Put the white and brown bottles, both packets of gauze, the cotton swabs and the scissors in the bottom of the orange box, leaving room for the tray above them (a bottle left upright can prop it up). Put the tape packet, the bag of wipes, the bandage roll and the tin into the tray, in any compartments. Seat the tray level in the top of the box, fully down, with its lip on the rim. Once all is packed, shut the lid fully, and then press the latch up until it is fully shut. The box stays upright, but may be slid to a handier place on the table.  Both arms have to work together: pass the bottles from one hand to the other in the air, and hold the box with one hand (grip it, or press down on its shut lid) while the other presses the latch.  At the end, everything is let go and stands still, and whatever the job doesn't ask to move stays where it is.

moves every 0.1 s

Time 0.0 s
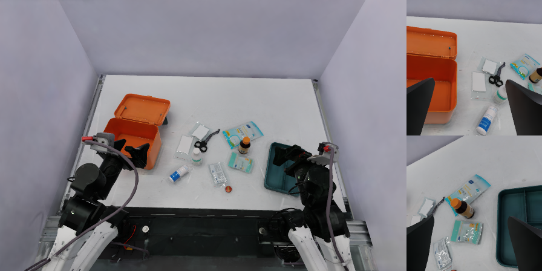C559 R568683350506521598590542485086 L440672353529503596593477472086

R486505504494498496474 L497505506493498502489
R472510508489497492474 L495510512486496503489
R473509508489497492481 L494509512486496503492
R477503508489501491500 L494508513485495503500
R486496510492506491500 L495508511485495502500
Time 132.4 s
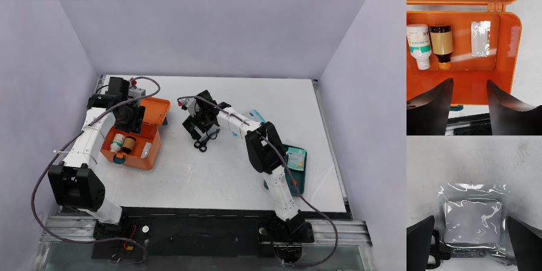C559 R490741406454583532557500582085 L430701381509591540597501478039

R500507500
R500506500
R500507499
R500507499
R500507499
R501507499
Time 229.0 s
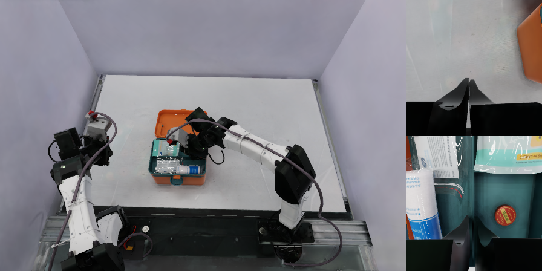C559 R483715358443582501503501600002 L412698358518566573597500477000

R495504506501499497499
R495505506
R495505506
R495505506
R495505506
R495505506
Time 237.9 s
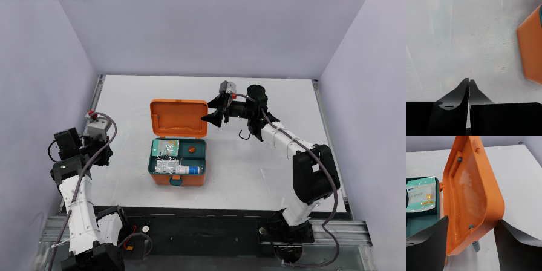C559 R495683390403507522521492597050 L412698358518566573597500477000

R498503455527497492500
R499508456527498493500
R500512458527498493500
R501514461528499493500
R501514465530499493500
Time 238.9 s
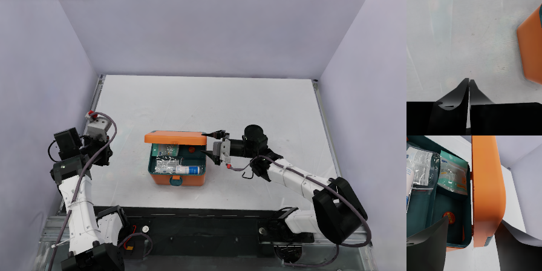C559 R493693361402511517506434575050 L412698358518566573597500477000

R503522479533501496500
R506520483532501496500
R508515486532501498500
R515505491526502500500
R520498493520502501500
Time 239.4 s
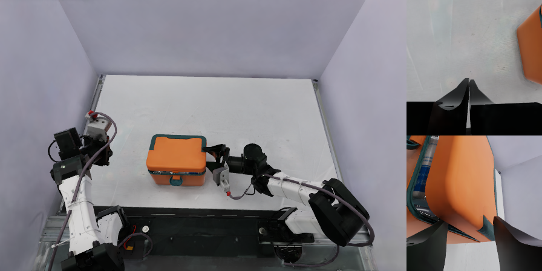C559 R494703354402513517499417555050 L412698358518566573597500477000

R524493490513502502500
R525494488509502502500
R523497486506501501500
R519503486503500500500
R516510487
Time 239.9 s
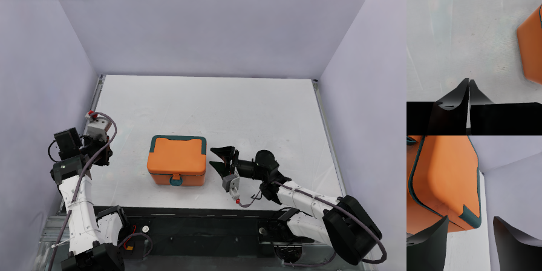C559 R501698351402506520503410544050 L412698358518566573597500477000

R515516488498500496500
R513517489498500496500
R513516489498501496500
R513517490498501496500
R512517490497501496500
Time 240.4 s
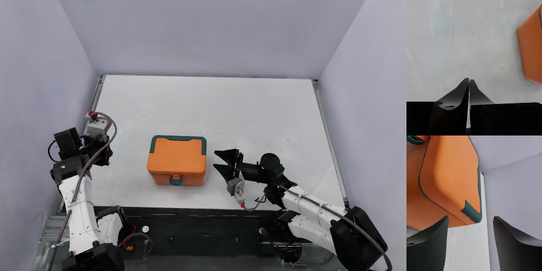C559 R505698348402506520503410543050 L412698358518566573597500477000

R510517492497501496500
R507518494497500496500
R506519495497500496500
R505518496497501496500
R505518496497501497500
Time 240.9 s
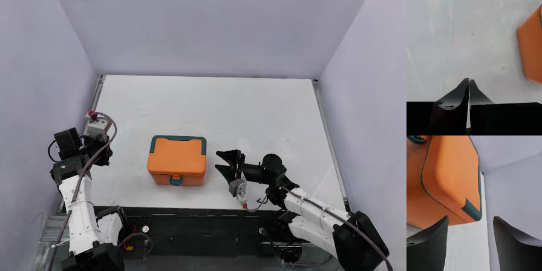C559 R506698347402506520503410543050 L412698358518566573597500477000

R505518496497501497500
R505514498498501497500
R502506499
hold
hold
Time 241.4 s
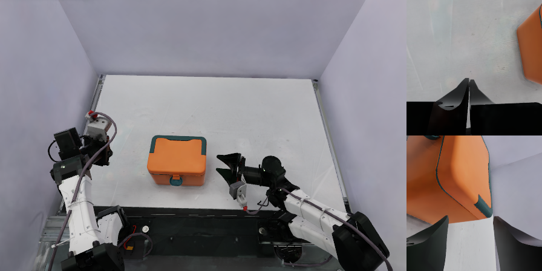C559 R507702346402510519500411545050 L412698358518566573597500477000

hold
hold
R499504493495503500460 L515499500496499500540
R497508486490506499460 L530498500493497500540
R496511481486508499461 L541496500490496500540
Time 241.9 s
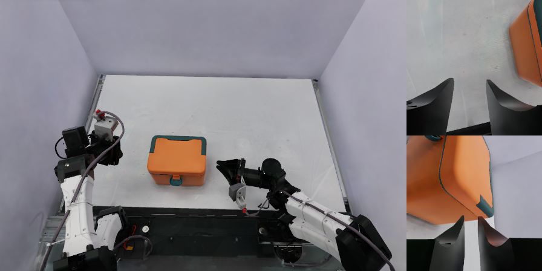C559 R506702343403510521501411546009 L420698358521568570596499472040

R495515480482510499488 L539494499489491501522
R497520484479513498495 L533494500488486502518
R498523486477515497500 L531496499487484502510
R498521487478516498500 L530498500486483503500
R499520488479518499500 L530498499487483503500
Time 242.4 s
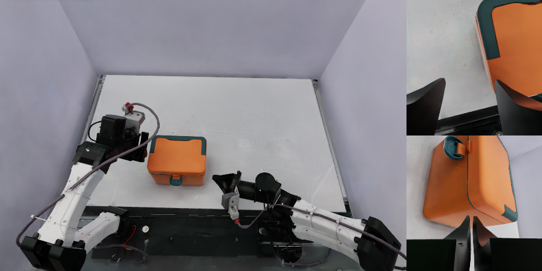C559 R503707333405516526504421562000 L439696358519579559596497473060

R499520489479518500500 L530496499488484504500
R498518492480519501500 L531494499489484503500
R496515495481520503500 L532494499489485504500
R493513496481520504500 L533496499489485504500
R488510497481521506500 L533500497488486505500
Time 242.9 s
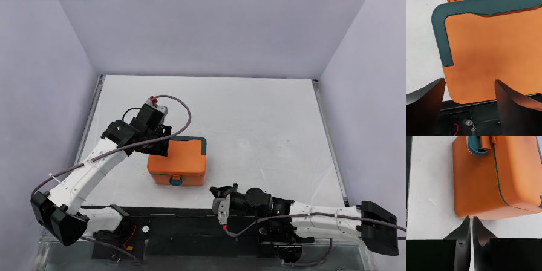C559 R501716327411527536511435576000 L457695358512587547598496482060

R483505499482522510500 L533503497487486505500
R482494502485520513500 L524504497489487505500
R472486503485521517500 L512513496490489506500
R464481504484523521500 L501521495491490506500
R455483502482524523500 L494524496493492506500
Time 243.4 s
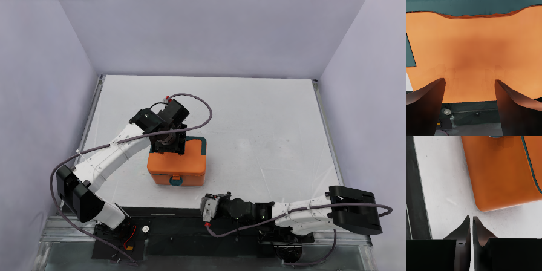C559 R496726325420535548527449582000 L467699357505593536600498492060

R454487502481525524500 L493526496495494505500
R454486504481526527500 L493527496496496504500
R453486504482526528500 L495526499499497503500
R456484507483525528500 L497517502500498502500
R461483510485522526500 L498511502
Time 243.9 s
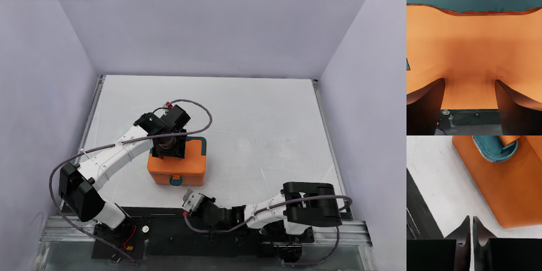C559 R482729326429533563555470578000 L466705356502594533600499494060

R467481512487519524500 L498511502500498502500
R472482511490516521500 L498511502500498502500
R477484511492514518500 L498511502500498502500
R480486510494512516500 L498511502500498502500
R482486510495510515500 L498511502500498502500
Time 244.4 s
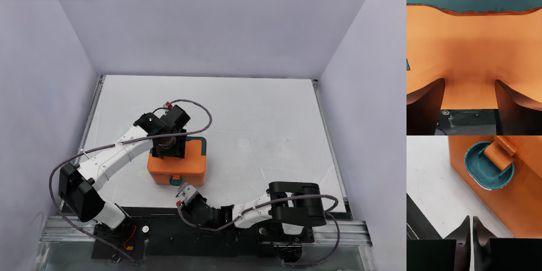C559 R475728329434529570569485571000 L466705356503594533600499494060

R483486510495509514500 L498511502500498503500
R483486510496509513500 L498511502500498503500
R482485509496509513500 L498511502500498503500
R484487507497507512500 L497511503500498503500
R488488506497506510500 L497511502500498503500
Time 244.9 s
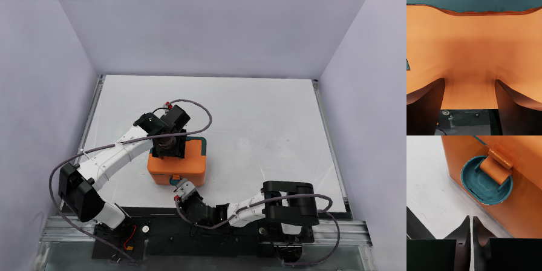C559 R472727331437527573574492567000 L466705356503594533600499494060

R491489505498505508500 L497511503500498502500
R491488504499504508500 L497511502500498503500
R491489503499504507500 L497511502500498503500
R491489503499503507500 L498511502500498503500
R492490503499503506500 L497511502500498503500
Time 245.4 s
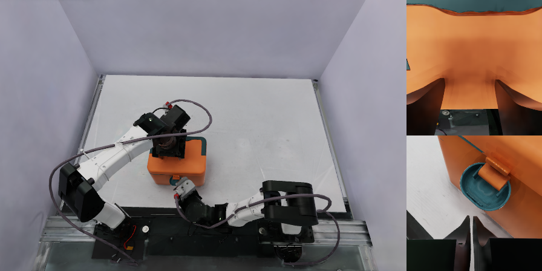C559 R471726331438526574575495565000 L466705356503594533600499494060

R495493502500502505500 L497511502500498503500
R498497501 L497511503500498503500
L497511503500498503500
L497511502500498503500
L497511502500498503500
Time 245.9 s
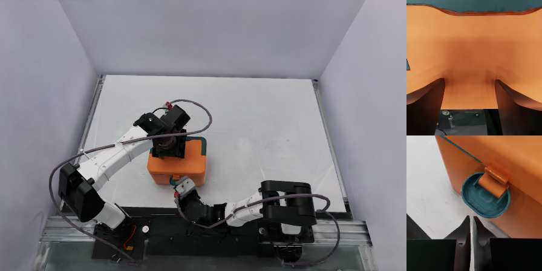C559 R470724332438523575577499564000 L466705356503594533600499494060

L497511502500498503500
L497511502500498503500
L497511502500498503500
R501494499 L497511501500498503500
R501486498 L497511500500498503500
R501478498 L497511498500498503500
R500470498 L497512497499498503500
R500465499 L497511496499498503500
